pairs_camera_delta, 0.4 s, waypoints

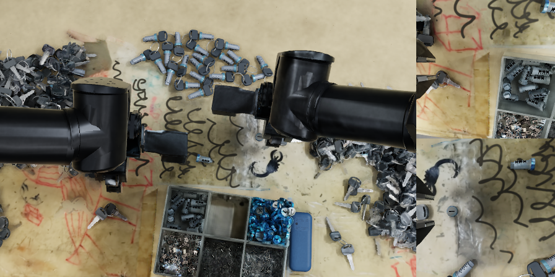R 131 -11 1059, -1 27 96, 16 -95 27, 26. L -176 84 1000, -10 52 85, -2 85 -52, 16. Camera 1073, 0 -27 -96

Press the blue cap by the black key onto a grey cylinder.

R: position x=-27 y=+2 z=+33 rotation rx=+0.1 ry=+0.0 rz=-0.2 grip=+1 | L: position x=+0 y=+0 z=+0 rotation rx=+0.1 ry=+0.1 rz=+0.1 grip=-1
